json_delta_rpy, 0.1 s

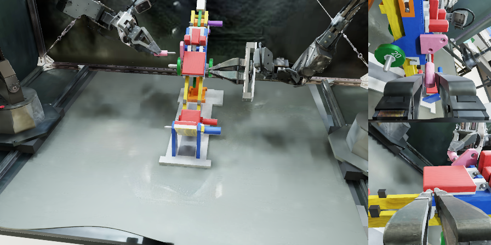R 106 -55 178, -1 100 1, 70 0 71, 0. L 146 100 206, -33 -88 -34, -71 -1 70, 13. Camera -745 -87 587, 82 11 -56, 13 -99 0

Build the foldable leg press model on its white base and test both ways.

{"right": {"position": {"x": -0.2, "y": -1.9, "z": -0.2}}, "left": {"position": {"x": -0.2, "y": -0.1, "z": -0.4}, "grip": 0.00}}
